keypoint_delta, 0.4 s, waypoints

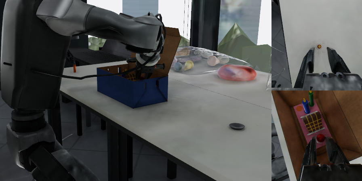R 18 256 1037, -15 78 61, 97 0 24, 19. L -260 280 1422, 50 84 20, 38 0 -92, 28. Camera 326, 0 27 96, 100 0 0

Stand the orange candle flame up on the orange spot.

R501504500512501502486501496 L504512504499501495497500504
